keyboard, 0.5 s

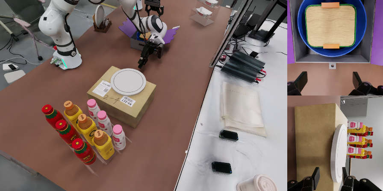R 16 682 750, -42 27 -87, -7 -96 -26, 47. L 123 654 1296, 0 100 1, -93 0 36, 84. Camera 841, 5 80 59, 100 -6 0

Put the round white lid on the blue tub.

R> a4 f13 s9 k1 e1
